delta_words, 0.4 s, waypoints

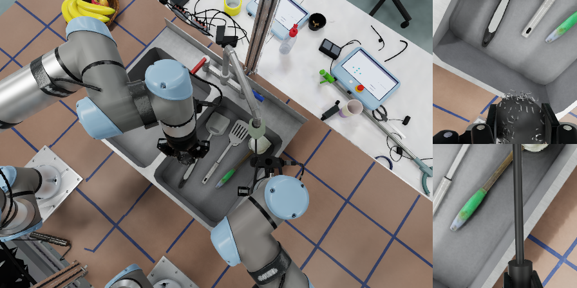R 123 699 -29, 0 100 -1, 100 0 -5, 17. L -91 628 69, -2 94 -34, 100 0 -6, 40. Camera 976, -1 98 18, 100 1 0

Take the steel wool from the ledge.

R left 160 up 20 near 50 tipnear 3 cw 1 close 17 L right 0 close 40
